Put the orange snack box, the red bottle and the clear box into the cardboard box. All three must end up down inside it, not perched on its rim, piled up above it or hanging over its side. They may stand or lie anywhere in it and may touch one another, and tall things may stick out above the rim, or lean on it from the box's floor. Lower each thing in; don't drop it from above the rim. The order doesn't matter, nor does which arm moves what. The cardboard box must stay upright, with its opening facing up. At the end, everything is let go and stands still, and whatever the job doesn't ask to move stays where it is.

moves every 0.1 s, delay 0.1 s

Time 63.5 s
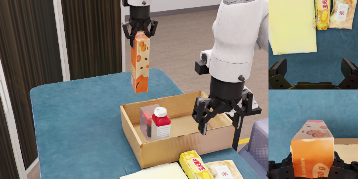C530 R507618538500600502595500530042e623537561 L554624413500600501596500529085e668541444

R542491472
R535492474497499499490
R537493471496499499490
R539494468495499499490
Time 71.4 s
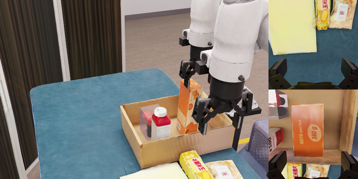C530 R557637500502600498594499534085e649553573 L554624413500600501596500529085e668541444

R490455506503502502500
R490475506504502502500
R490490506504502501500
R490498507505502501500
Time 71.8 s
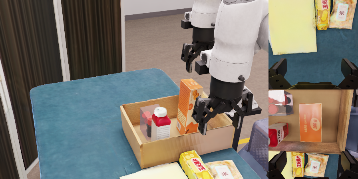C530 R557626500501600496594500534085e652555575 L554624413500600501596500529085e668541444

R490498507505502501500
R490498507505502501500
R492498504504502501500
R494498501
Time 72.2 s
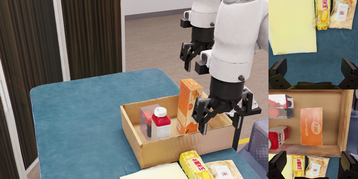C530 R556626501500600498594501534085e652555574 L554624413500600501596500529085e668541444

R497499498
R499500497
R499502496
R500502497
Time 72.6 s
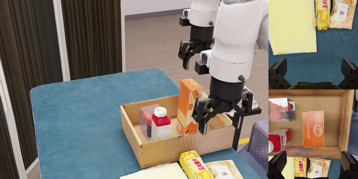C530 R555625502499600500594501533085e652555573 L554624413500600501596500529085e668541444

R500502498
hold
hold
hold
